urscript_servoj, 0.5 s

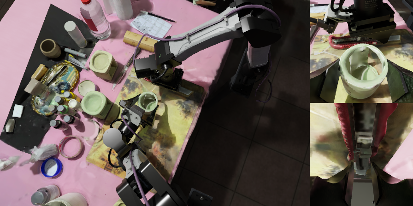R joints 32 115 77 -58 -3 29, 244 -126 19, -12 -1 -99, 5 -100 0, 29. L joints -24 126 52 70 74 4, 318 -10 69, -14 -99 -2, -99 14 1, 75. Camera 225 130 787, 9 -20 -98, -91 -41 0
servoj([0.5560, 2.0042, 1.3389, -1.0102, -0.0580, 0.5072]) # right
rq_move(169) # right
servoj([-0.4240, 2.2041, 0.9058, 1.2194, 1.2867, 0.0670]) # left
rq_move(34) # left

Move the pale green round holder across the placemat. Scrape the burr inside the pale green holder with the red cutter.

servoj([0.5582, 2.0072, 1.3413, -1.0155, -0.0582, 0.5094]) # right
rq_move(123) # right
servoj([-0.4237, 2.2048, 0.9069, 1.2173, 1.2862, 0.0597]) # left
rq_move(0) # left
